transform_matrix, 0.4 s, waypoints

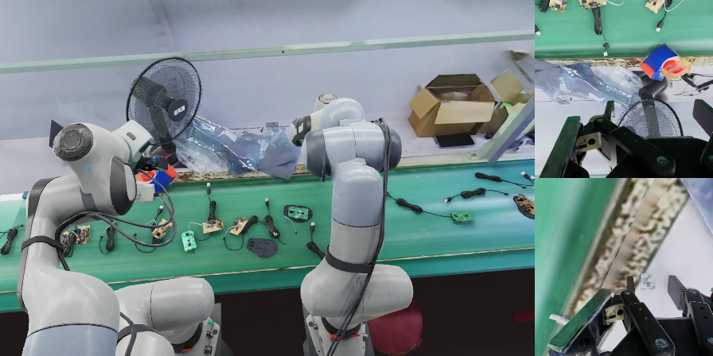R 638 -277 14, 1 0 -100, 89 46 1, 43. L 352 288 404, 47 1 -88, 1 100 1, 88. Camera -194 -30 1113, 56 -2 -82, -7 -100 -3
right matrix: -0.464 0.886 0.008 0.638 0.886 0.464 -0.002 -0.277 -0.006 0.006 -1.000 0.014; gripper: 0.043
left matrix: -0.880 0.006 0.474 0.352 0.010 1.000 0.006 0.288 -0.474 0.010 -0.880 0.404; gripper: 0.088

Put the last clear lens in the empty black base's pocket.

right matrix: -0.465 0.885 0.000 0.635 0.885 0.465 -0.001 -0.277 -0.001 0.000 -1.000 0.014
